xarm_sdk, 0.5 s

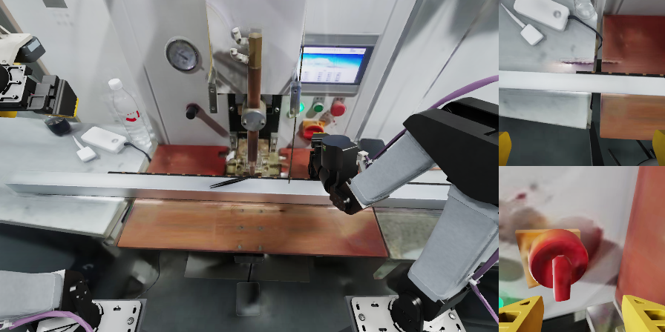R 411 -205 82, 95 -3 -31, -31 -2 -95, 50. L 268 358 314, 46 2 -89, 1 -100 -1, 93. Camera -84 -2 561, 67 -1 -75, -1 -100 0
right.set_servo_cartesian([410.7, -205.2, 82.3, -108.1, -1.7, -91.0])
right.set_gripper_position(459)
left.set_servo_cartesian([268.3, 357.7, 314.3, -179.1, -27.5, 0.0])
left.set_gripper_position(850)

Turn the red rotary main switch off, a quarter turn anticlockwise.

right.set_servo_cartesian([428.7, -205.1, 88.3, -105.0, 0.1, -92.6])
right.set_gripper_position(455)
